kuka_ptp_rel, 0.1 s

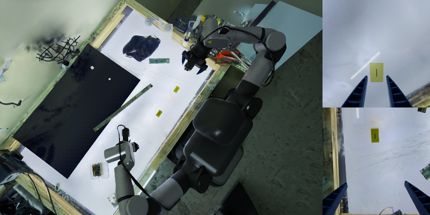R joints 46 -115 -63 -114 54 -78 30, 301 -278 130, 0 30 -95, 100 0 0, 101. L joints 45 132 40 -115 -66 -58 -80, 313 324 26, 0 0 -100, -69 -72 0, 33. Camera 225 126 1114, 8 -11 -99, -81 -59 0

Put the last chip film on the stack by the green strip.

R: GRIP(101.0)
L: PTP_REL {A1 0.50, A2 0.50, A3 -0.09, A4 0.23, A5 -0.01, A6 0.70, A7 0.04}
L: GRIP(31.4)
